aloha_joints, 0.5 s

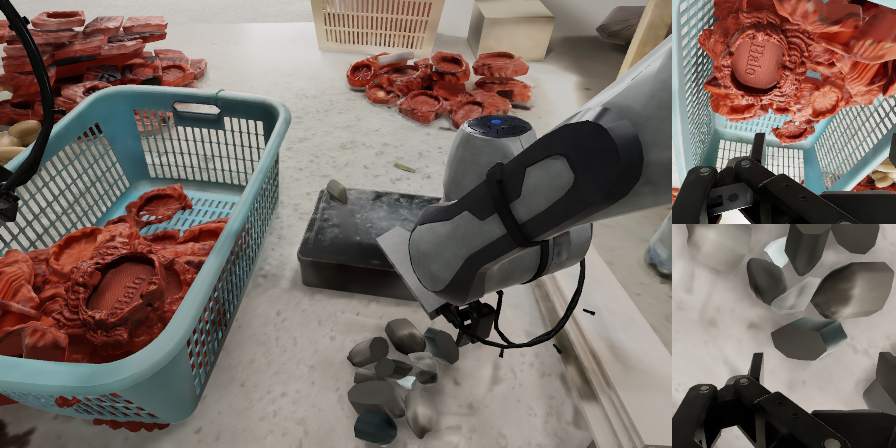R joints 42 4 -22 -148 3 151 86, 423 -156 85, 0 0 -100, 94 35 0, 82. L joints 3 -63 8 -160 5 125 4, 344 366 390, 47 1 -88, -2 100 0, 88. Camera -4 36 672, 75 -4 -66, -5 -100 0
[0.048, -1.107, 0.132, -2.799, 0.084, 2.185, 0.073, 1.00, 0.729, 0.067, -0.386, -2.575, 0.046, 2.641, 1.505, 0.93]

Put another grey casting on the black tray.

[0.048, -1.107, 0.132, -2.799, 0.084, 2.185, 0.073, 1.00, 0.694, 0.212, -0.325, -2.570, 0.182, 2.771, 1.407, 0.93]
